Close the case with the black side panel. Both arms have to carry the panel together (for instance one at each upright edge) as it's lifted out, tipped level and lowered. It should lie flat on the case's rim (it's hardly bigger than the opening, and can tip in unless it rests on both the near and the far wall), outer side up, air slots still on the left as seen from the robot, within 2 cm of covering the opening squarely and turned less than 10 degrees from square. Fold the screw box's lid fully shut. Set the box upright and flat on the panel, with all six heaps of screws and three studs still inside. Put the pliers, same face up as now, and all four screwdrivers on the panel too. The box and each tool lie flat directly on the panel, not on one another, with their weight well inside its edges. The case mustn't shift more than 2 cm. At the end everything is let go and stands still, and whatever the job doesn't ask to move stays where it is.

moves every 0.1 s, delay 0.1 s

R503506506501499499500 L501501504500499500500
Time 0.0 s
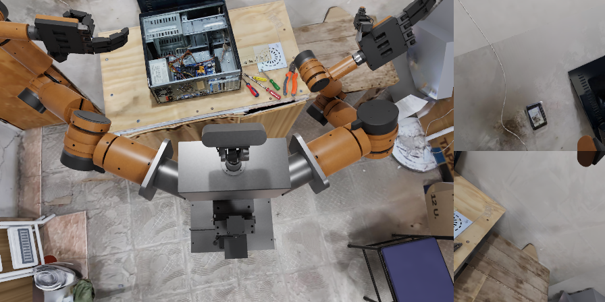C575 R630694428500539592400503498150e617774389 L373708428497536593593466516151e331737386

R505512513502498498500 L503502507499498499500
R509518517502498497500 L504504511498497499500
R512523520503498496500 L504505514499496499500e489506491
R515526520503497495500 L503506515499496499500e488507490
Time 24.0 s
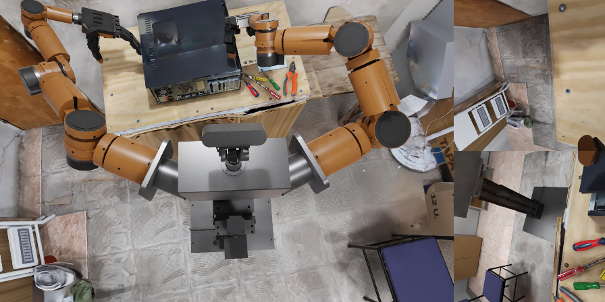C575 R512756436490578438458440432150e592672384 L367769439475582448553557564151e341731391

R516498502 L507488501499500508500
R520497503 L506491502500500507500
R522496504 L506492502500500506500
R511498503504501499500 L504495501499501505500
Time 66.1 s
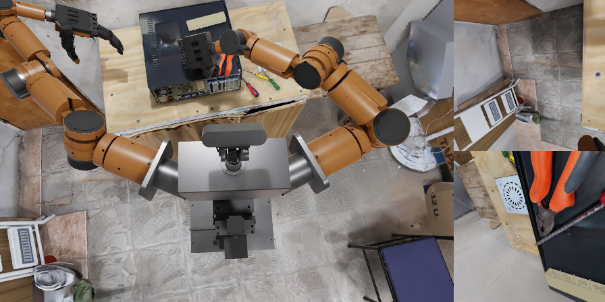C575 R476769433543577548579494439028e565689368 L350753428474581448552557563151e333721387

R500499500500500500492
R500498499500500500493
R500494499500500500494
R500493500
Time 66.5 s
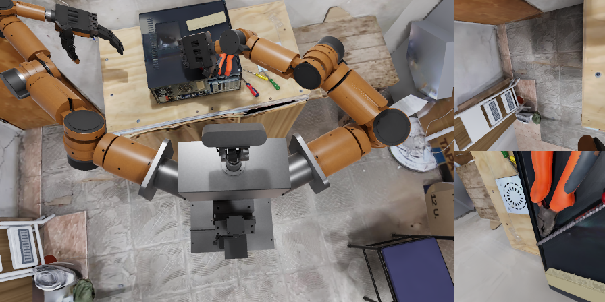C575 R476768432543577548579494439009e565688368 L350753428474581448552557563151e333721387

R500493500
R500494500
R500497500e497502496
hold
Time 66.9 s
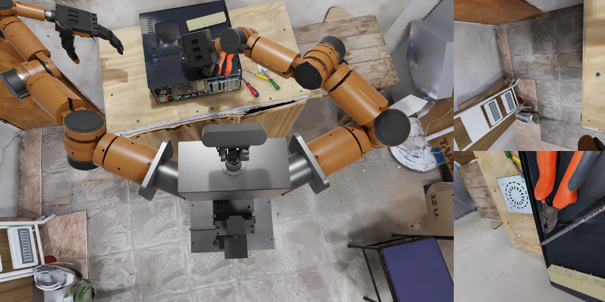C575 R476765432543577548579494439007e565687367 L350753428474581448552557563151e333721387

hold
hold
hold
hold
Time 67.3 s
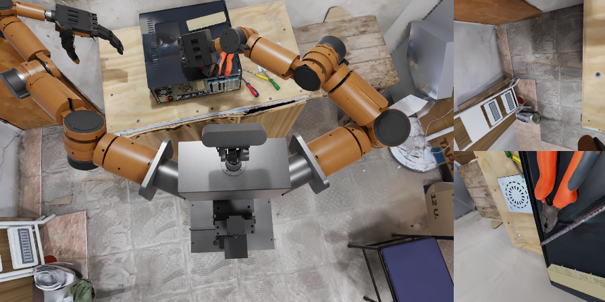C575 R476765432543577548579494439007e565688366 L350753428474581448552557563151e333721387

hold
R501501501500497500500
R501502502500494500500
R502503502499493500500
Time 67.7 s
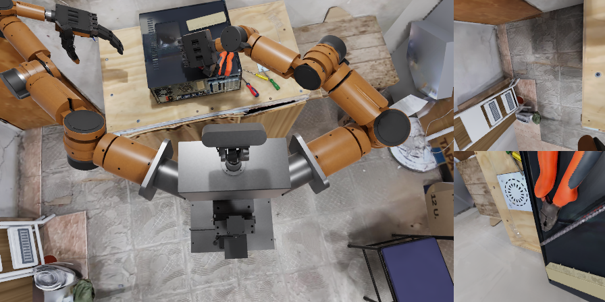C575 R476766433541576550581494442007e565688367 L350753428474581448552557563151e333721387

R502504501499492500500
R501503501500495500500
hold
R500502500
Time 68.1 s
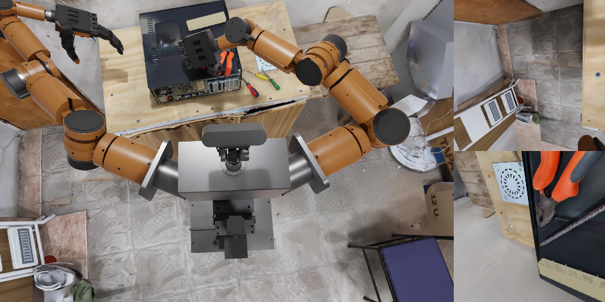C575 R477767433537576553586494449007e567689371 L350753428474581448552557563151e333721387

R500504500
R501502500500500500522
R501499500500500500522
R501498499500500500521
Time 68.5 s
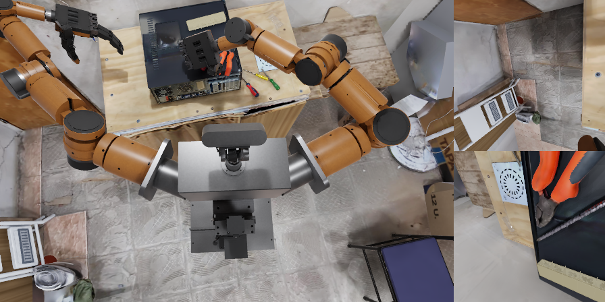C575 R477768433537576553586494449025e567689371 L350753428474581448552557563151e333721387

R502498499500500500515
R502494499
R501490500
R500494500
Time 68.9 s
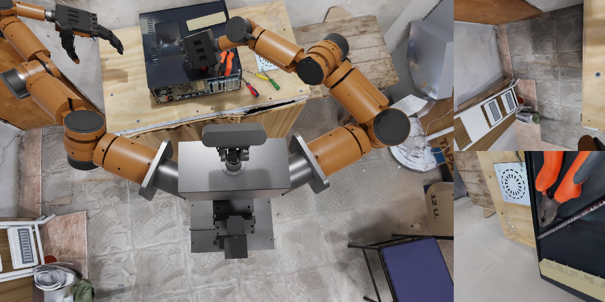C575 R477766433537576553586494449043e568688371 L350753428474581448552557563151e333721387

hold
hold
hold
R501487500500503501500
R502474500500505502500
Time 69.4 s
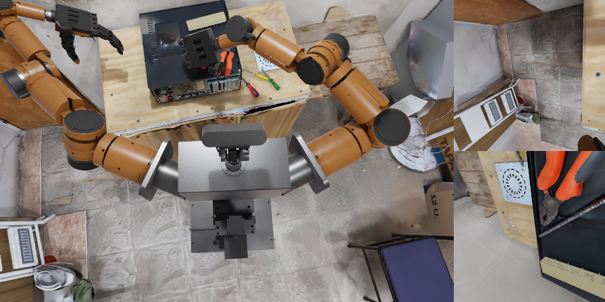C575 R478764433537577553586494448043e568686370 L350753428474581448552557563151e333721387

R510474500501508504500
R519478498501512506500
R525487496501513506500
R528497496501513506500
